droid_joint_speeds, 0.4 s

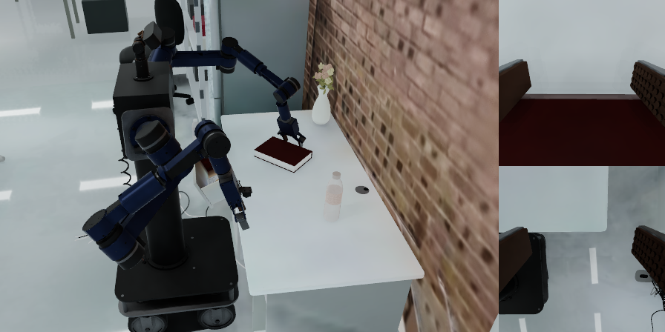R joints -147 59 143 -79 102 16, 239 -505 252, 29 1 -96, -1 -100 -1, 75. L joints 5 72 -58 108 -76 77, 572 252 26, 30 29 -91, 70 -71 0, 75. Camera 105 -1553 1169, 12 82 -56, 99 -14 0

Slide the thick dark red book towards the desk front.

[0.00, 0.00, 0.00, 0.00, 0.00, 0.00, 0.01, -0.02, 0.05, -0.08, 0.01, -0.05, -0.12, 0.00]
